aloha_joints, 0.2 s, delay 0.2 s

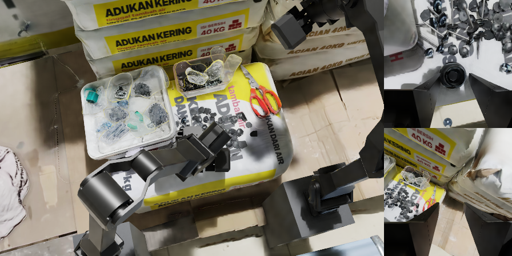R joints 0 87 102 -74 0 -26, 350 -271 379, 52 0 -85, 37 -90 23, 39. L joints -60 108 47 -15 -12 -44, 197 1 31, 30 -10 -95, -24 -97 3, 46. Camera -86 79 1025, 35 -9 -93, -25 -97 0
[-1.039, 1.891, 0.826, -0.260, -0.202, -0.776, 0.53, -0.008, 1.510, 1.783, -1.292, -0.007, -0.458, 0.46]

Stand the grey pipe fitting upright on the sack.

[-1.088, 1.802, 0.931, -0.416, -0.203, -0.736, 0.47, -0.008, 1.510, 1.783, -1.292, -0.007, -0.458, 0.47]
